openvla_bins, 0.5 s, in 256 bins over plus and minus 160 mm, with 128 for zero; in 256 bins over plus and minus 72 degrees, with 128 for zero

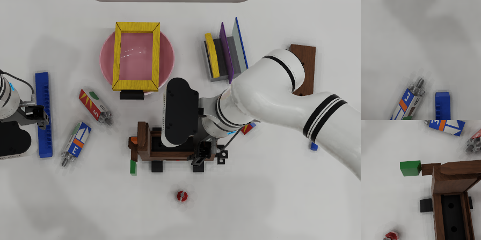R 24 37 887, -26 25 93, 0 -97 26, 62. L -277 8 871, 0 26 97, -99 12 -3, 41. Camera 950, 0 -27 -96

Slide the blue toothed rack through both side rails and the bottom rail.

128 128 128 128 128 128 255 130 154 168 128 128 128 172
